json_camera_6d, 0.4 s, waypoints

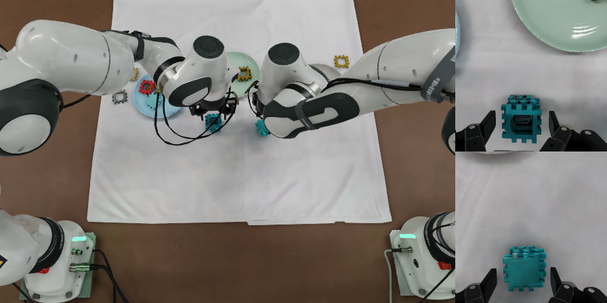R 121 -91 1080, 0 36 93, 49 81 -32, 69. L -45 -111 1083, 0 35 94, 100 -4 1, 70. Camera 1031, -2 -34 -94
{"right": {"position": [0.121, -0.091, 1.080], "rotation": [0.870, -0.459, 0.182, 0.494, 0.810, -0.316], "gripper": 0.069}, "left": {"position": [-0.045, -0.111, 1.083], "rotation": [-0.040, -0.936, 0.351, 0.999, -0.038, 0.014], "gripper": 0.070}}

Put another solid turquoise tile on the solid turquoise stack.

{"right": {"position": [0.124, -0.095, 1.064], "rotation": [0.869, -0.460, 0.183, 0.495, 0.810, -0.315], "gripper": 0.070}, "left": {"position": [-0.047, -0.118, 1.067], "rotation": [-0.042, -0.937, 0.346, 0.999, -0.039, 0.015], "gripper": 0.071}}
